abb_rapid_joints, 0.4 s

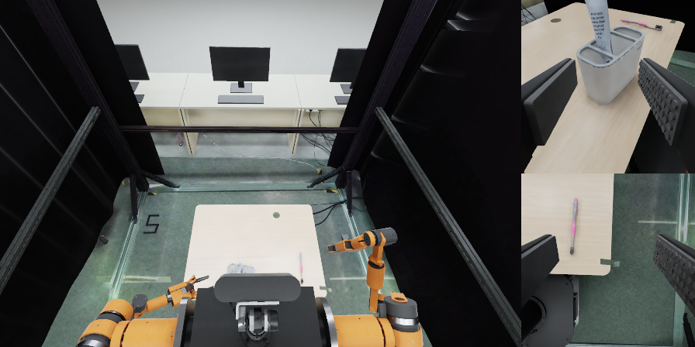R joints 121 -66 -84 -117 30 132 6, 378 -399 366, 27 1 -96, 4 -100 0, 72. L joints -56 -68 103 -108 -88 39 93, 293 217 184, 45 -80 -40, -87 -49 0, 48. Camera -82 11 1491, 63 -4 -77, -2 -100 3
T_ROB_R: MoveAbsJ [121.2,-66.0,-83.8,-116.9,30.2,132.2,6.3], vmax, fine, tool0;
T_ROB_R: g_MoveTo 72.0;
T_ROB_L: MoveAbsJ [-56.3,-68.2,102.6,-108.0,-88.0,38.8,93.1], vmax, fine, tool0;
T_ROB_L: g_MoveTo 47.9;

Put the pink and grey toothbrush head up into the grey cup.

T_ROB_R: MoveAbsJ [121.2,-65.5,-90.1,-114.3,29.5,126.3,-5.4], vmax, fine, tool0;
T_ROB_L: MoveAbsJ [-56.8,-68.1,102.6,-107.8,-88.2,39.0,92.9], vmax, fine, tool0;
T_ROB_L: g_MoveTo 48.9;
